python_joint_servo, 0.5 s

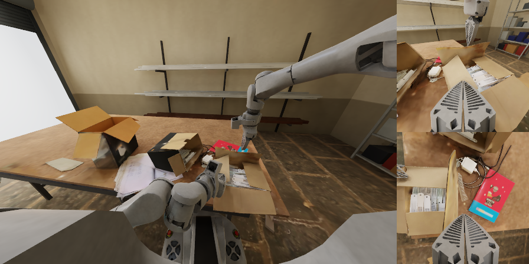R joints 43 -36 -138 -94 52 -43 50, 325 -245 169, 14 -3 -99, 98 -14 14, 0. L joints 75 38 50 -149 -66 50 60, 159 -91 115, 71 -47 -52, -55 -83 -1, 0. Base. Camera -243 24 566, 89 1 -45, 1 -100 0
right.servo_j([0.749, -0.635, -2.413, -1.645, 0.907, -0.745, 0.879])
right.gripper.move(0.000)
left.servo_j([1.314, 0.659, 0.880, -2.604, -1.148, 0.879, 1.043])
left.gripper.move(0.000)
base.move(0.000, 0.000, 0.000)

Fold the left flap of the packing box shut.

left.servo_j([1.387, 0.590, 0.874, -2.544, -0.990, 0.907, 0.939])
